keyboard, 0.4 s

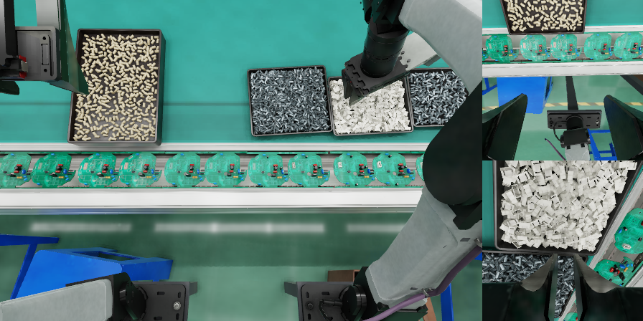R 248 454 356, 30 95 13, 31 3 -95, 17. L -245 250 217, 2 89 46, 100 -1 -1, 87. Camera 558, 0 91 41, 100 0 0

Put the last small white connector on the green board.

R> f7 w1
